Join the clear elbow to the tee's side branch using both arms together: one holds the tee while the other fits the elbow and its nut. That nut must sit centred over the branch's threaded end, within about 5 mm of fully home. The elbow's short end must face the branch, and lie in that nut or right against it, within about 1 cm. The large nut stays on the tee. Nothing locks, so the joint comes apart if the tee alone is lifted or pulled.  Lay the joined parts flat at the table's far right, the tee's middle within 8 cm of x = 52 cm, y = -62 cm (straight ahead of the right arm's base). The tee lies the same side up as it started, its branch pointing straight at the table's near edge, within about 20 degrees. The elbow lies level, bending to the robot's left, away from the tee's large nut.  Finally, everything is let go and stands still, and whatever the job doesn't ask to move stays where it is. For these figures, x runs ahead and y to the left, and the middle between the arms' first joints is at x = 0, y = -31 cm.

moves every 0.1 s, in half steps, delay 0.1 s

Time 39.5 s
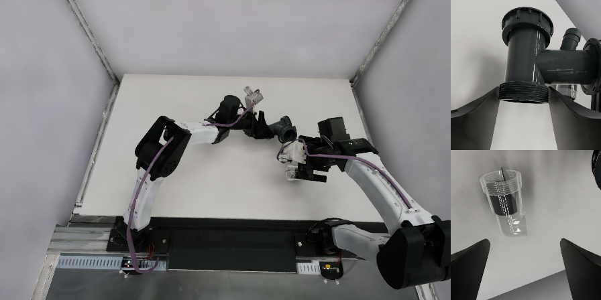C560 R572686342476591533512469594086 L542691380594527522534439429058

R518534459482490489500 L614548507520526517490
R507518471488494497500 L597552509529526515490
R499510479492498500500 L580554509534526514490
R499510479491498502500 L550562506533524516490
R499510477491498502500 L529566507533522516490
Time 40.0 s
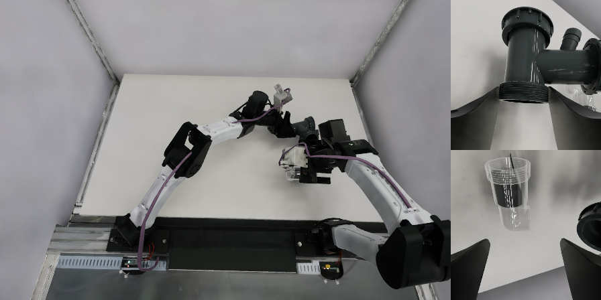C560 R575688340480593530504470595086 L566694384595528511523454414058

R501510478491498502500 L516564504531518516490
R499510477491498502500 L515556506530514513490
R499510477491498502500 L513546505530510511490
R499512477491498502500 L514538503528506511490
R499512477491498502500 L512516501529504509490
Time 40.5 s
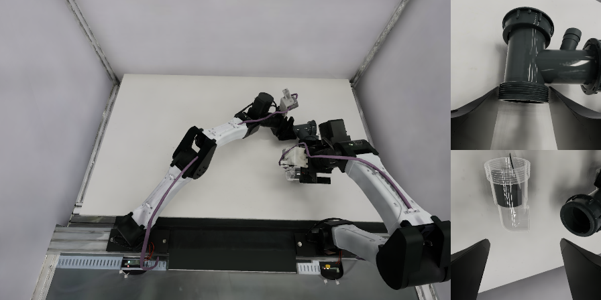C560 R575688340480593530504470595086 L569701387595530509518472406058

R499512477491498502500 L512498503532502506490
R499512477489498502500 L510500502530502505490
R499514477489498502500 L507504504529502507490
R499514477489498502500 L505506503529500507490
R499514479491500502500 L506510501529500507490
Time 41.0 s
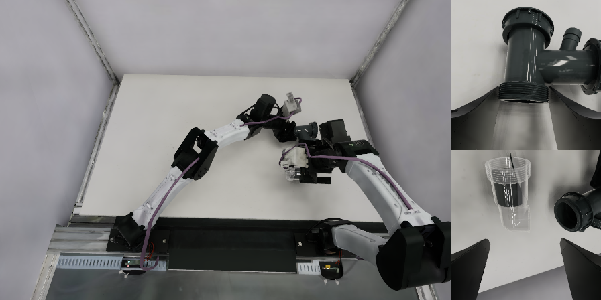C560 R575687340480593530503470595086 L571702387595531510515486402058

R499512479491500502500 L505512497523500508490
R499512479491500502500 L507504496521500505490
R499514479491498502500 L511496490516500504490
R499514479491498502500 L514500483511500505490
R499514479491498502500 L510500484507498506490
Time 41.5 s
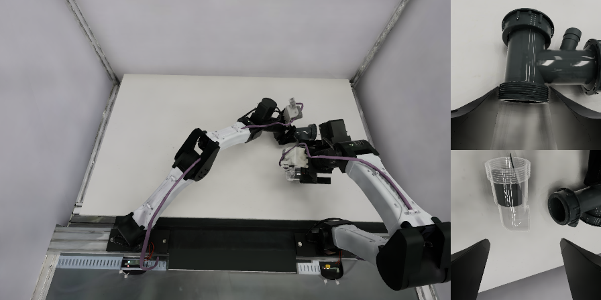C560 R575687340480593531503470595086 L571704386594532511513496401058

R499514479489500502500 L508500485505498505490
R499514479491500502500 L500508492502498507490
R498514481491500502500 L492516498498498508490
R498514481491500502500 L492516498498498510490
R498512481491498502500 L492514498498498508490
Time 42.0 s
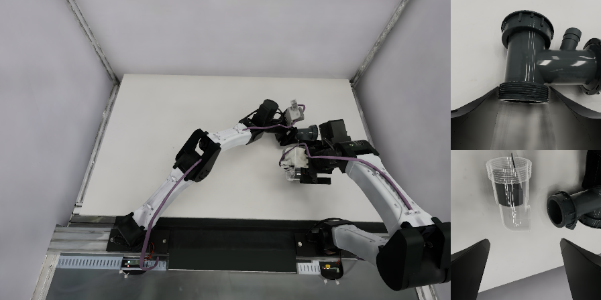C560 R575688340480593530503470595086 L573704385594531511513497401058

R498512483491500502500 L492514498498498508490
R498512483491500502500 L493514496498498508490
R498512483491500502500 L492514498498498508490
R500512484491498502500 L492514498498498508490
R498512483491498502500 L492514498498498508490
R498512483491500502500 L493514496498498508490
R497512485493500502500 L492514498498498508490
R497512485493500502500 L492514498498498508490
R497512485493500502500 L492514498498498508490
R497512485493500502500 L493514496498498508490
R497512485493500502500 L492514498498498508490
R497512485493500502500 L492514498498498508490
R484528508501502506500 L496508499499498504490
R469542534509504513500 L500500500500500500490
R457570533507504512500
R450588527502502511500
R457586516499500506500
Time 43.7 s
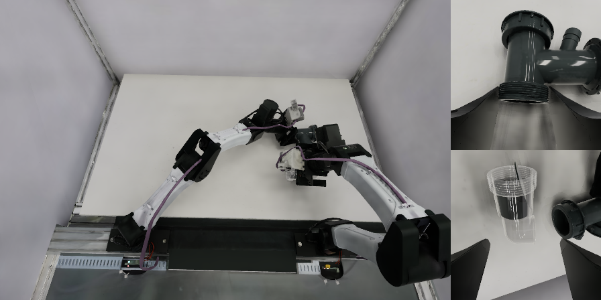C560 R572695340478593529505471596086 L573704385594531511513498401058

R468572513500502502500
R478550513500502502500
R483538510500502500500
R489522510
R493514504
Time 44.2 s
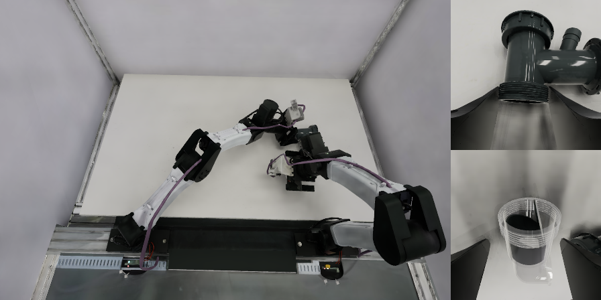C560 R567708340477594525504476597086 L573704385594531511513498401058

R496498507504502499500
R498492510504500501500
R498492508
R498492508
R498492508
R496492507
R496492507
R496492507
R496492507
R496492507
R496492507
R496492507
R496492507
R496492507
R496492507
R496492507504500501460
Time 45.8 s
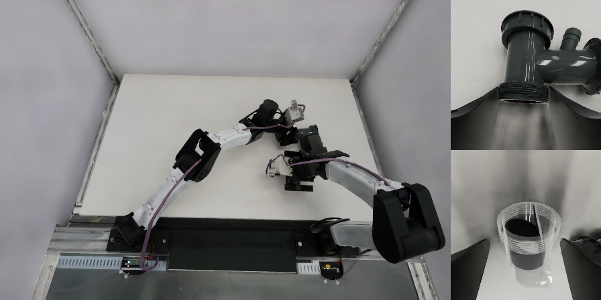C560 R567708341477594525504475597086 L573704385594531511513498401058

R496492507504500501460
R498492508504500501460
R499494506502500500460
R499494506502500500460
R499494506502500500460
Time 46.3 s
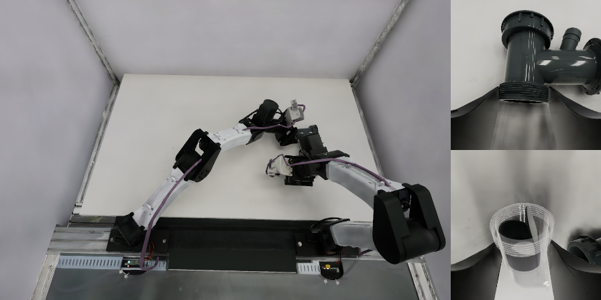C560 R567708341477594526504475597051 L573704385594531511513498401058

R497492522496488501490
R494490540492476500490
R495496561489478502490
R501506572489484502490
R501508556491490502490
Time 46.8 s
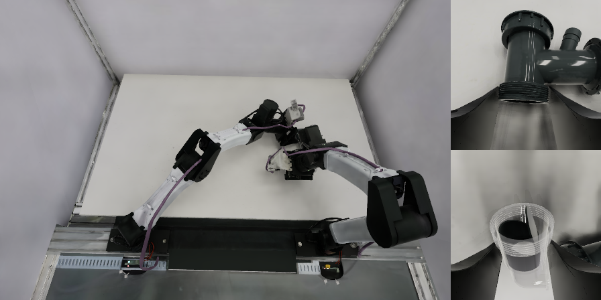C560 R566708345476595521498478597051 L573704385594531511513498401058

R498506543496492501490
R494502523498494501490
R495502519
R495500519506496501490
R495498519508496502490
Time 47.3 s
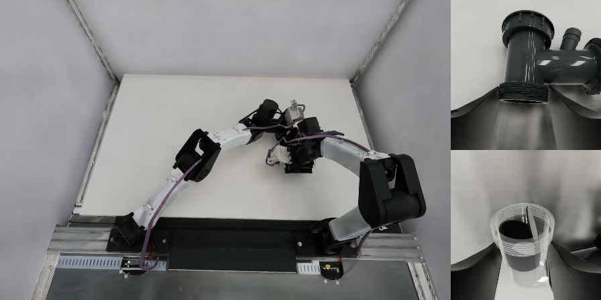C560 R567708351475596515495483598051 L573704386594531512513498401058

R495498519508496502490
R495498519508496502490
R495498519508496502490
R495498519508496502490
R495498519508498502490
R495498519508498502490
R496498517506498501490 L501500496
R496498516506498501490 L504500493
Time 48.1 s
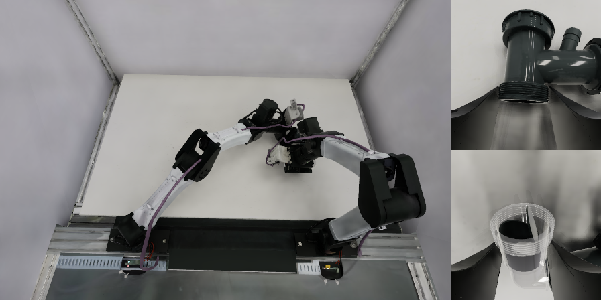C560 R567708351475595516495482598051 L572704386594531512514498401058

R496498516506498501490 L503500495
R496498516 L503500495
R498498516 L503500495
R498498516 L503500495
R496498516 L503500495
R496498516 L503500495
R496498516 L503500495
R496498516 L503500495
R496498516 L503500495
R497498514 L503500495500502500527
R497498514 L503500495500502500527
R497498514 L503500495500502500526
hold
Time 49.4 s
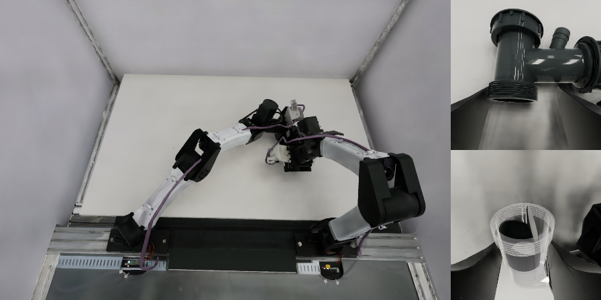C560 R566708353474595519493479598051 L572705385594531511513497401082

R501498496
R501498496
R501498496
R501498496 L487476503503500497500
R501498496 L474450504508502494500
R501498496 L450432502507502496500
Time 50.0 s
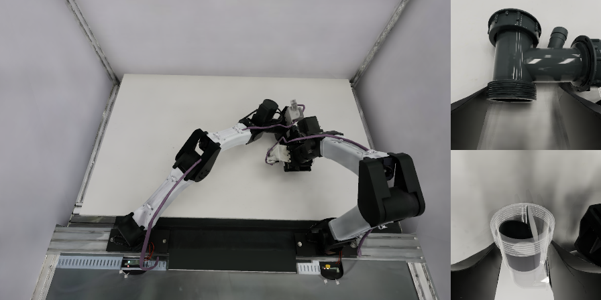C560 R566708354474595519493479597051 L572705385594531511512497401084

R501498496 L434412502507500496500
R501498496 L415404502509498498500
R501498496 L398406504508496500500
R505502481492502498490 L372428500506490508500
R507506465484502498490 L353452497502484517500
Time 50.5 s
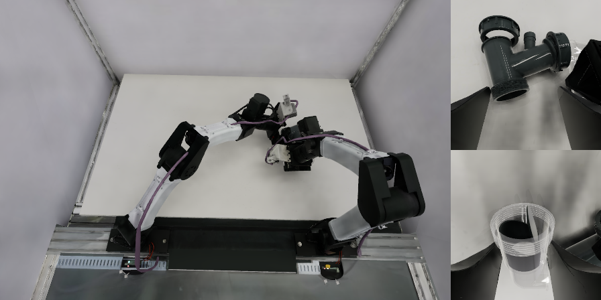C560 R566708354474594519493478597051 L561692380594533509511497401084

R508508467478502497490 L337472495499482522500
R507510473472500497490 L333478492497482522500
R507508489474500498490 L335480484497484522500
R505510495474500498490 L337482477495486521500
R504508501478502497490 L340482471495488521500
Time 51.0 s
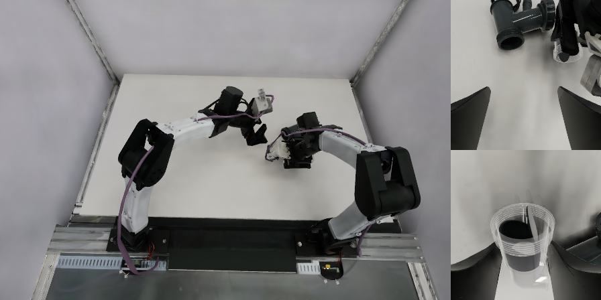C560 R566708355474596513493484599051 L533682374589542515518496402084

R502506509482502498490 L341484467493488521500
R502506519486504497490 L341486467492488523500
R502508527488508497490 L342488465492488523500
R503508532491508496490 L350486474495486519500
R504508536493508496490 L359486478496486516500
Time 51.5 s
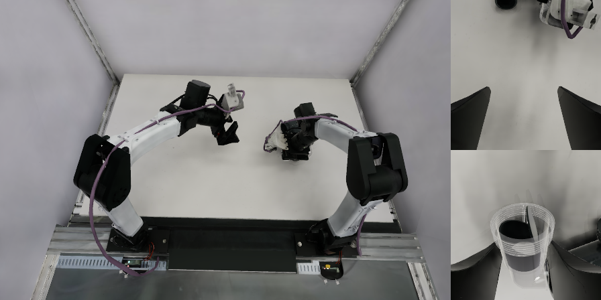C560 R565708364474596510494488599051 L506671369584549521526497403084

R505508530493510496490 L390492487497488512500
R506510526493510494490 L415500496498488510500
R506510516491508494490 L447518497496494509500
R508510510491506494490 L466530498494496509500
R509510496491506494490 L479534503494496507500
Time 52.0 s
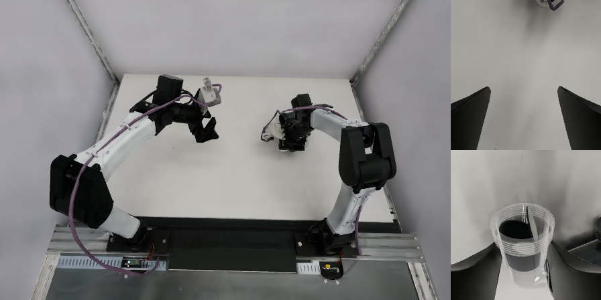C560 R564708374473596513496485599051 L491663367581551528532500405084

R512510486491506494490 L487532511495496505500
R507506479493504496490 L486532513495496505500
R503502480495502497490 L485532513495494505500
R505502481495502497490 L485530513495494505500
R505502481495502497490 L485530513495494505500
R505502481495502497490 L484530515495494505500
R505502481495502497490 L484530515495494505500
R505502481495502497490 L485530513495494505500
R505502481495502497490 L485530513495494505500
R505502481495502497490 L484530515495494505500
R505502481495502497490 L485532513495494505500
R504502483495502497490 L485532513495494505500
R503502486 L485532513495494505500
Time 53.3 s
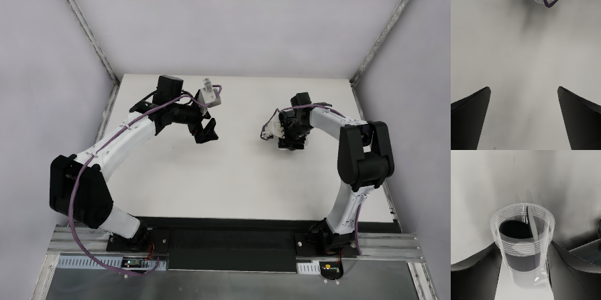C560 R564708375474596513497486599051 L491664367581552527532500405084

R502502492 L485530513495494505500
R501502496 L484530515495494505500
R503502497 L486530513495496505500
R503502497 L487530511495496505500
R503502497 L487530511495496505500
L487526509497496505500
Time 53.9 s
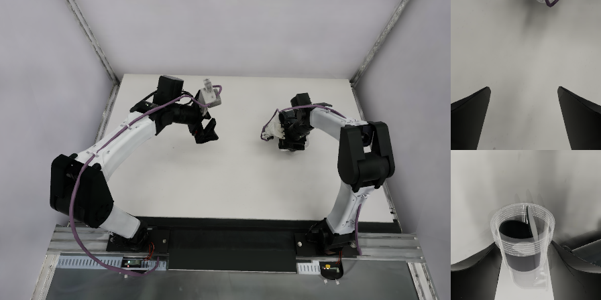C560 R564708374475596512497487599051 L491664367581552527532500405084

L487526509497496505500
L487526509497496505500
L487526511497496505500
L487526511497496505500
L487524509497496505500
L487522509497496503500
L487522509497496503500
L487522509497496503500
L487522509497496503500
L490520508
L490520508497496503500
L492518508
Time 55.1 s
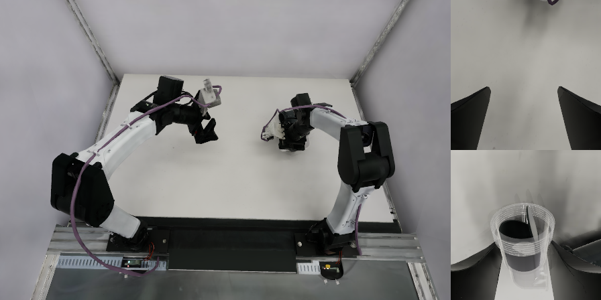C560 R564708374475596512497487599051 L490665367581553527532499405084

L492516506
L492514506
L492514506
L492514506
L492514506
L492514506
L492514506
L492514506
L494512507
L497508505
L499502506
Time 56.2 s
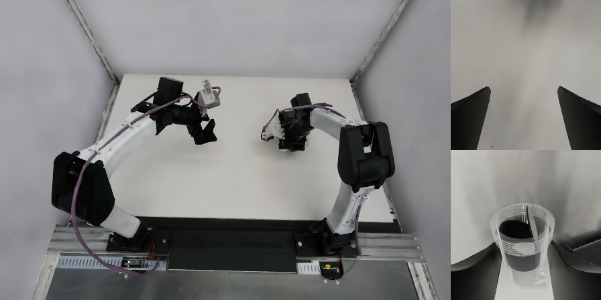C560 R564708374475596512497487599051 L490667367580554527533497406084

L499498506
L499498506
L499498506
R497496485500494500490 L499498506
R496492472500490500490 L499498506
R496492466502486500490 L499498506
R494490466505484503490 L499498504
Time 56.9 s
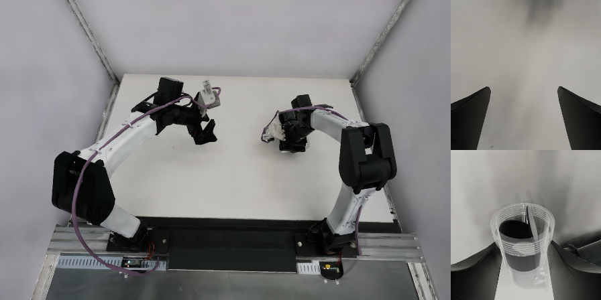C560 R565708371475596511496487599051 L489668368580554527533497406084

R494492468507484504490 L499498504
R492494465507484504490
R491494471507486504490
R491496477507486504490
R488496491507488504530
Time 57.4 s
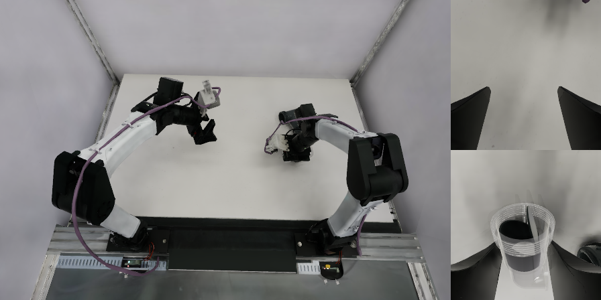C560 R566708361476597509491489599051 L489668368579554527534498406084

R487496503507490506530
R487494511507492506528
R486494515507494506500
R486492515507494506500
R486492515507494506500
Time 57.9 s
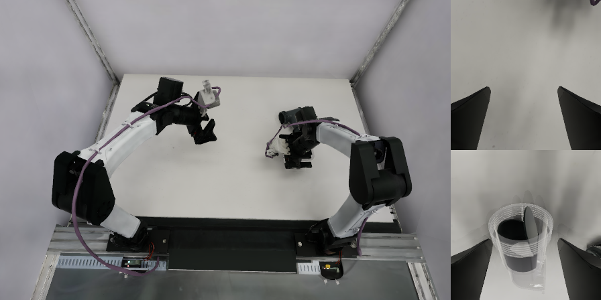C560 R567709358476597508489489599080 L489668368579554528534498406084

R486492515507494506500
R498474493497496505500
R507454471487500503500
R518418484490524506500
R522386510498548508500
R530402538499580506500
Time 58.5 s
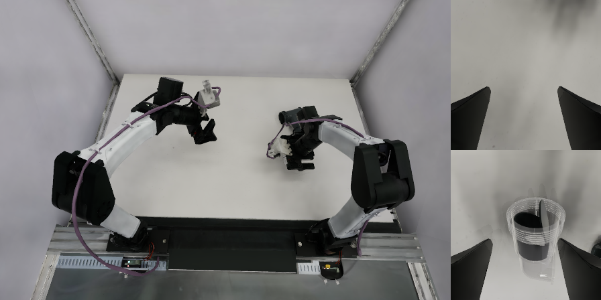C560 R568703355476597504492493599080 L489668368579554528534498406084

R534434547491600502500
R534462547485614503500
R536476548481624503500
R537472552483630502500
R536462556487632501500
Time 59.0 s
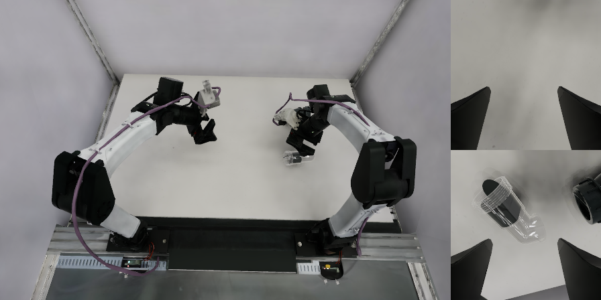C560 R572691364479597515548497588080 L489668368579554528534498406084

R534460562489632502500
R532462561489632503500
R529466565488632507500 L526492527506496493500
R527470568491630510500 L553486554512490486500
R524480572492628517500 L590498569510490484500
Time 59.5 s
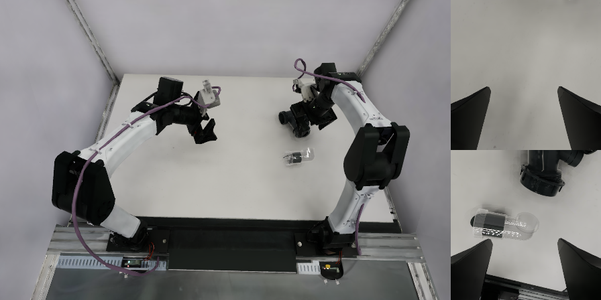C560 R576683376490597521595503532080 L490667370580553529535500406084

R523488574495626521500 L619510570505494481500
R522498571495624528500 L640512569503498480500
R521506567496622534500 L647502573506498477500
R522508571499620537500 L646496575508496475500
R523506582505620538500 L647496573506496475500
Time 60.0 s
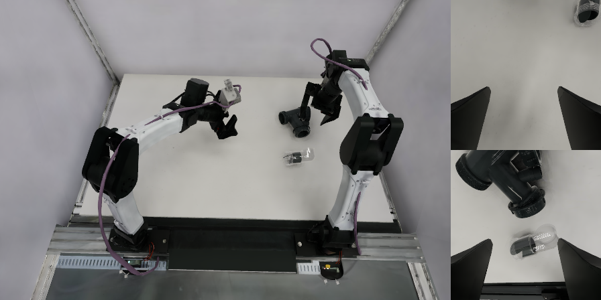C560 R580682388493597524591516461080 L509677381582549530536497407084

R525508584505618538500 L647502571504496476500
R525512584503618538500 L648506569503496478500
R527518575502612535500 L646510567501496480495
R531522567500606535500 L645514562501496480495
R529518557501590529500 L640518557498498483495
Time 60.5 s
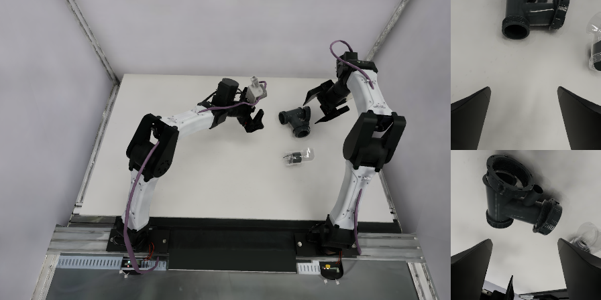C560 R583684397491596527541528413080 L535686394586541530536494407082

R528522544498576524500 L634522551497498485500
R521520532498554516500 L611510542499500485500
R516514527500538510500 L590500528501500488500
R513514522501524506500 L553492509498500491500
R512512517501514502500 L533482498498500493500
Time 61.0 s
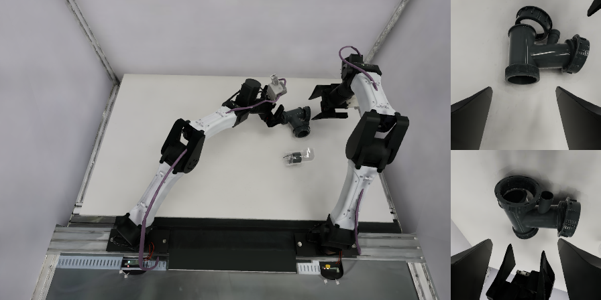C560 R586685401490595529504529404080 L556693405589533531535494406079

R511508515502508500500 L516470494499500496500
R509504513502504499500 L511460497503500495500
R510504511 L511460497503500495500
R510504511 L511460497503502495500
R510504511 L512460495501500494500
R510504511 L512460495501500494500
R510504511 L512460495501500494500
R510504511 L512460495503502495500
R510504511 L512460495503502495500
R508504510 L511460497503502495500
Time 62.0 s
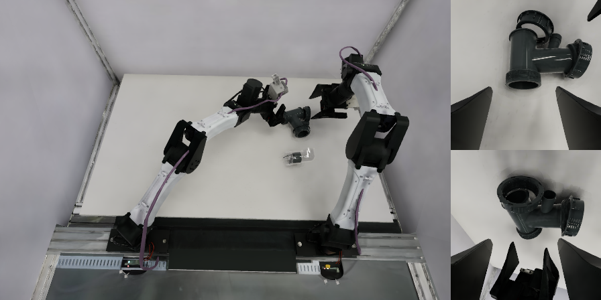C560 R586685402491595529500529404080 L557693405589532531535494406079

R506504508 L511460497503500495500
R505502505 L511460497503500495500
R503500505 L511460497503502495500
R503498505 L511460497503502495500
R503498505 L512462495503500495500
R503498505 L511462497503500495500
R503498505 L511462497503502495500
R503498505 L511462497503502495500
R503498505 L512462495503500495500
R503498505 L512462495503500495500
R503498505 L511462497503502495500
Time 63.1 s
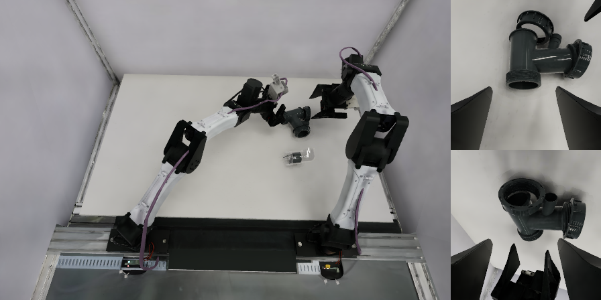C560 R586686402491595530500530405080 L557693405589532531535494406079

R503496503 L512462495501502494500
R501496502 L512462495503502495500
L511462497503500495500
R500500500 L500500500500500500500
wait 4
L500498500
L500500502
hold
hold
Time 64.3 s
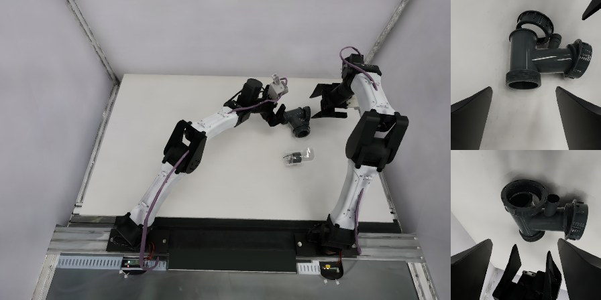C560 R586686403491595530499530405080 L557693405589532531535494406079

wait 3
L513512505503496497500
L526522511503492495500
L536538513504490493500
L543550509503492495500
L543548500503494495500
L540536497503498495500
L533520500506498493500
